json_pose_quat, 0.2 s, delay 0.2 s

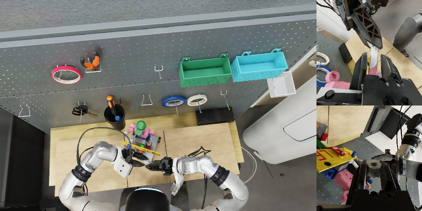R 193 26 298, 0 90 -44, -46 39 80, 22. L 205 48 302, -6 -86 -51, -68 41 -61, 25. Camera 75 -10 1257, 36 2 -93, 8 -100 1
{"right": {"position": [0.193, 0.026, 0.298], "rotation": [0.124, -0.203, 0.825, 0.513], "gripper": 0.022}, "left": {"position": [0.205, 0.048, 0.302], "rotation": [0.207, 0.303, -0.813, 0.452], "gripper": 0.025}}

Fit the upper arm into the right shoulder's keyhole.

{"right": {"rotation": [0.123, -0.204, 0.824, 0.514], "gripper": 0.000}, "left": {"position": [0.206, 0.067, 0.313], "rotation": [0.207, 0.303, -0.813, 0.451], "gripper": 0.026}}
